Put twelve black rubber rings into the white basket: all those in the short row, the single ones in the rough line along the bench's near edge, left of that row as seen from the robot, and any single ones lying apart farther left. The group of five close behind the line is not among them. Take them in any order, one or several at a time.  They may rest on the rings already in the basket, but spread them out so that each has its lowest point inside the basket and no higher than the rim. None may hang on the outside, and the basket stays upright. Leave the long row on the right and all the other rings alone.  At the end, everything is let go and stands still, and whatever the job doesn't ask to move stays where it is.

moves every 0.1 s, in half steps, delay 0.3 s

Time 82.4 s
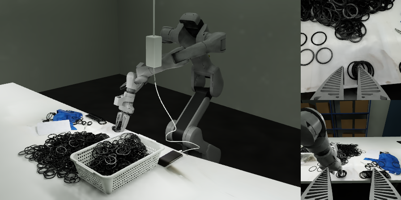C520 R458666754437538432427501568119e581613860 L448717709472593476432498573040e535586700

hold
L500502500500500500460
L500504500500500500460
L500502500501500499481
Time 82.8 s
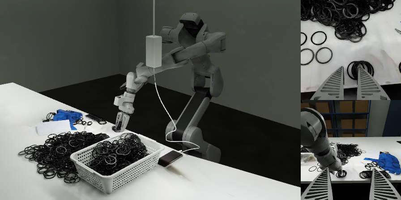C520 R458666754437538432427501568119e581613860 L448718709472593476431498573040e535586700

hold
L501502504
L501502507
L501502504
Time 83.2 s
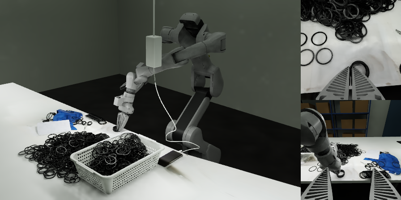C520 R458666754437538432427501568119e581613860 L448718708472593476431498572005e535586700

hold
hold
hold
L501482499
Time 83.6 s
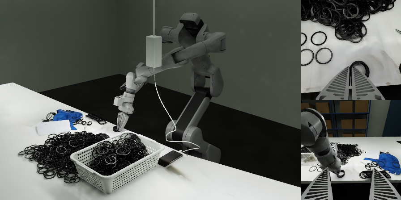C520 R458666754437538432427501568119e581613860 L448718709472593476431498573005e535586700

L503464497
L512442465499498501496
L520432436497496503496
L525426408493490504496
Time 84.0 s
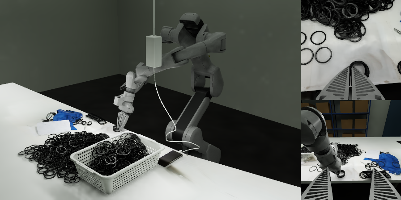C520 R458666754437538432427501568119e581613860 L448715710473594478432498573005e536584698

L529426398491488505496
L532428395491488505496
L534428394491486505496
L534428394490486507496
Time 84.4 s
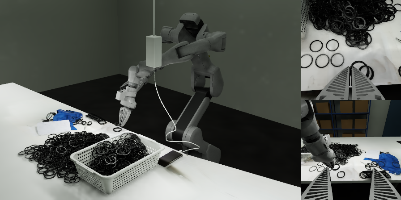C520 R458666754437538432427501568119e581613860 L454702697472592474429498571005e542574688

L532428395490486507496e545436470
L532432398490486507496e541438479
L525428405490486507496
L524444419491488505496
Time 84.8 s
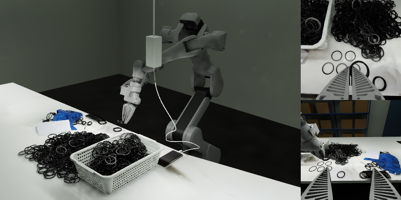C520 R458666754437538432427501568119e581613860 L461690677472590467423500564005e551564680

L524458428493490504496
L525470429493490504497
L524472428491490505497e524472494
L524476428491490505497e521472497
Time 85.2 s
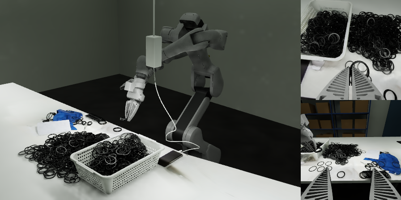C520 R458666754437538432427501568119e581613860 L466680663472587460419501558005e558556676

L518476430494492505497
L522484429494492505497
L525490426493492504497
L524492428493492504497
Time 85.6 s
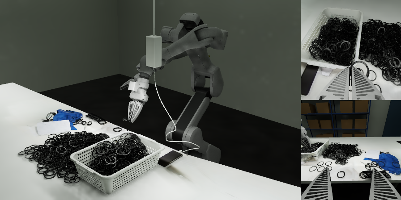C520 R458666754437538432427501568119e581613860 L471677649472585455415501553004e563553674

L522490426494490505497
L524490425494490505497e514492495
L524490425491492505497e513492496
L521488427491492505497
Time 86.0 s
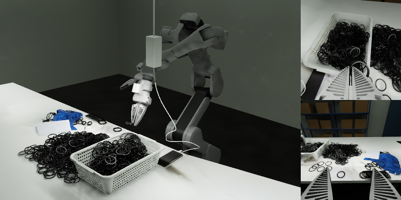C520 R458666754437538432427501568119e581613860 L476677637474583451413501549004e567552672

L521490425493492504497
L522498426493492504497
L523506430494492503497
L525522435494492503497
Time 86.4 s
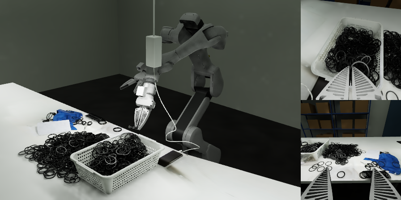C520 R458666754437538432427501568119e581613860 L481677623474580446410501544004e569553670

L523530436494494503497
L515522463
L510522469497496503497
L509526468496496504497
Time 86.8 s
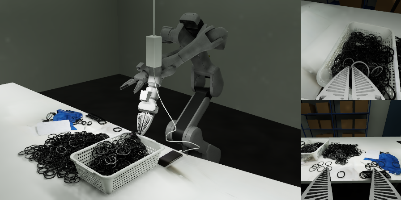C520 R458666754437538432427501568119e581613860 L485681611475578443408501540004e571556668

L514530468496496501497
L508518479
L505512482
L502512482
